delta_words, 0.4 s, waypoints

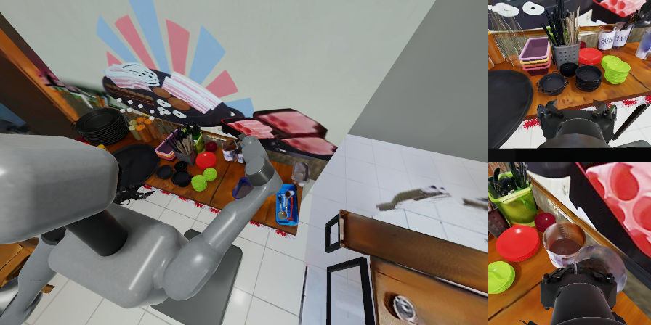R -43 872 785, -28 79 54, 85 -7 53, 6. L -580 893 499, 43 59 68, 85 0 -53, 89. Camera 1018, 0 79 62, 100 0 0

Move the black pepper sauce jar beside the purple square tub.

R right 5 up 4 near 16 tipaway 1 close 6
